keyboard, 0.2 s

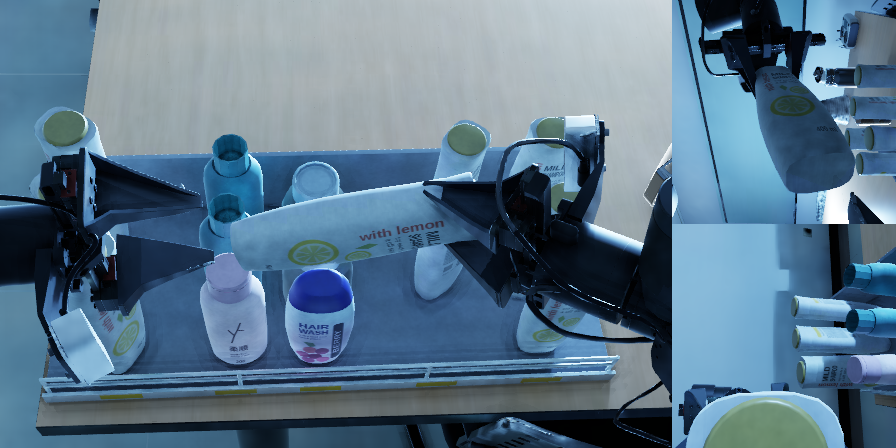R 99 529 337, -82 21 53, 24 97 -1, 42. L -86 533 317, 100 -2 9, 1 100 5, 84. Camera 872, 3 85 52, 100 -4 0

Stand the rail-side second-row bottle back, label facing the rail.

R> d5 r5 w5 l8 x42
